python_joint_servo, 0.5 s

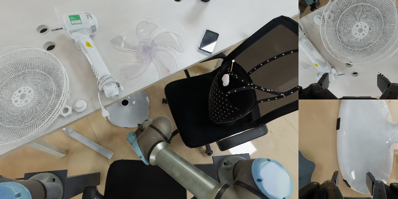R joints 134 33 41 -23 117 -54, 374 3 68, 73 7 -68, 69 -4 73, 53. L joints 72 -128 113 -102 -83 -15, 363 442 1166, 47 -1 -88, 1 100 0, 87. Camera 69 -2 1510, 36 -7 -93, -9 -100 4
right.servo_j([2.347, 0.571, 0.713, -0.402, 2.050, -0.944])
right.gripper.move(0.053)
left.servo_j([1.264, -2.229, 1.971, -1.788, -1.446, -0.261])
left.gripper.move(0.087)

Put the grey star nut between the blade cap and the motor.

right.servo_j([2.399, 0.528, 0.733, -0.198, 2.016, -0.307])
right.gripper.move(0.068)
